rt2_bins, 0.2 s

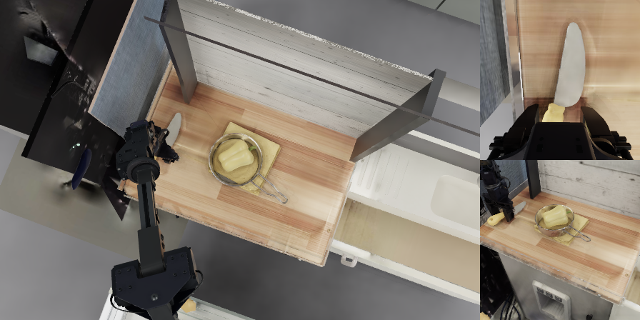R 312 220 17, 0 -1 -100, 1 -100 1, 45. Camera 231 23 1005, 12 4 -99, 35 -94 0

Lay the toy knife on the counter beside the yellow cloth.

0 128 128 128 128 128 129 77
